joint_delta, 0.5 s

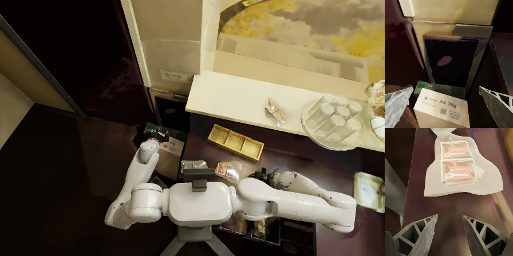R joints -40 18 -20 -111 34 -23 28, 168 -308 47, 28 62 -73, 92 -39 2, 30. L joints 98 -55 -81 -125 -51 52 29, 450 201 134, 78 -10 -61, -14 -99 -2, 83. Camera -126 34 1279, 46 -2 -89, -4 -100 0

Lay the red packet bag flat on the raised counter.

R499496479492492480492501
